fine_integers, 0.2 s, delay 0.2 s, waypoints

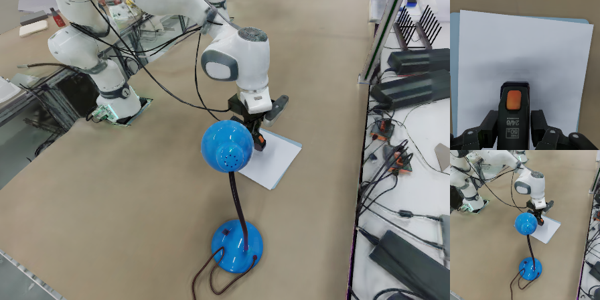R 645 -32 54, -2 -2 -100, -14 -99 3, 38. Camera 851 -542 648, -35 55 -75, 90 42 -12
64547,-3215,5415,31087,-2267,-327,3790

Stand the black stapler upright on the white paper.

65887,-3258,4615,31345,-2962,-23,2
